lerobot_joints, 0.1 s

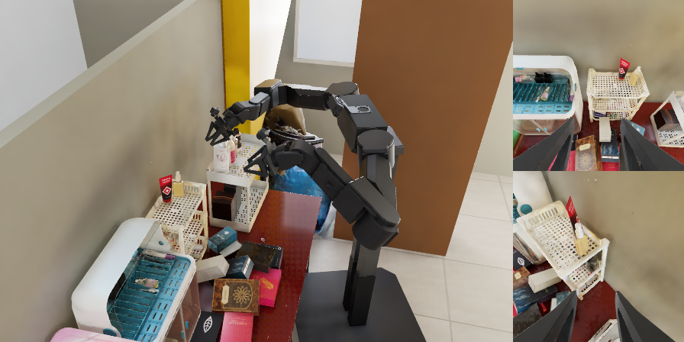R joints -75 42 73 -107 -73 -35 45, 554 -128 496, 75 37 -55, 45 -89 2, 38. L joints 80 -73 -56 127 88 33 -51, 437 272 635, 85 -32 -42, -35 -94 0, 46. Camera 552 1504 1459, -9 -82 -56, -99 11 0
{"right_j1.pos": -74.9, "right_j2.pos": 41.9, "right_j3.pos": 73.3, "right_j4.pos": -107.2, "right_j5.pos": -73.1, "right_j6.pos": -34.7, "right_j7.pos": 45.4, "right_grip.pos": 38, "left_j1.pos": 80.2, "left_j2.pos": -72.7, "left_j3.pos": -55.7, "left_j4.pos": 126.6, "left_j5.pos": 88.3, "left_j6.pos": 32.7, "left_j7.pos": -51.1, "left_grip.pos": 46}

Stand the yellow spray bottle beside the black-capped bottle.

{"right_j1.pos": -75.5, "right_j2.pos": 37.0, "right_j3.pos": 73.7, "right_j4.pos": -100.3, "right_j5.pos": -73.7, "right_j6.pos": -31.1, "right_j7.pos": 44.6, "right_grip.pos": 39, "left_j1.pos": 80.2, "left_j2.pos": -72.7, "left_j3.pos": -55.7, "left_j4.pos": 126.6, "left_j5.pos": 88.3, "left_j6.pos": 32.7, "left_j7.pos": -51.1, "left_grip.pos": 47}
